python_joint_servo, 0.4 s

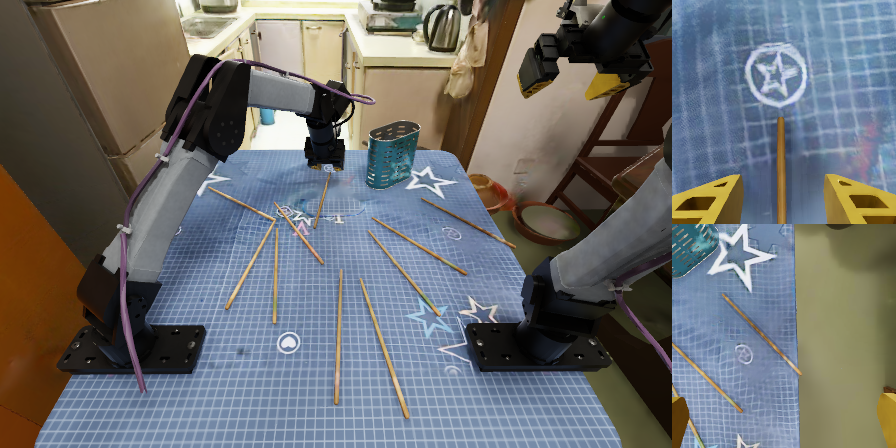R joints -14 76 97 -84 -6 -10, 269 -358 319, 47 0 -88, -3 -100 -1, 93. L joints -33 141 119 -42 -10 -23, 501 17 47, 46 -10 -88, -15 -99 3, 37. Camera -237 4 478, 76 -1 -66, -1 -100 0
right.servo_j([-0.237, 1.325, 1.698, -1.461, -0.107, -0.182])
right.gripper.move(0.093)
left.servo_j([-0.576, 2.464, 2.083, -0.732, -0.167, -0.394])
left.gripper.move(0.037)

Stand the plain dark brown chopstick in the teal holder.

left.servo_j([-0.577, 2.559, 2.132, -0.734, -0.169, -0.395])
left.gripper.move(0.036)
